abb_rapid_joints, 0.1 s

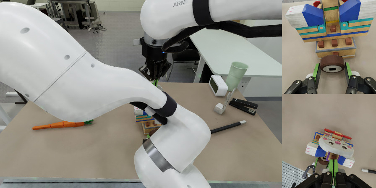R joints -9 2 49 -109 -1 110 14, 440 -52 213, 0 0 -100, 48 -88 0, 0. L joints -27 25 -51 -127 86 102 -135, 319 -62 37, 85 14 -52, 15 -99 -3, 51. Camera -64 7 562, 78 -1 -62, -1 -100 1
T_ROB_R: MoveAbsJ [-9.3,1.9,48.8,-108.6,-0.7,110.1,13.6], vmax, fine, tool0;
T_ROB_R: g_MoveTo 0.1;
T_ROB_L: MoveAbsJ [-27.4,24.6,-50.8,-127.2,85.5,101.8,-134.6], vmax, fine, tool0;
T_ROB_L: g_MoveTo 51.3;

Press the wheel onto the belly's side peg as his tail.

T_ROB_R: g_MoveTo 0.5;
T_ROB_L: MoveAbsJ [-28.4,26.4,-49.7,-126.2,87.4,101.0,-137.0], vmax, fine, tool0;
T_ROB_L: g_MoveTo 11.3;
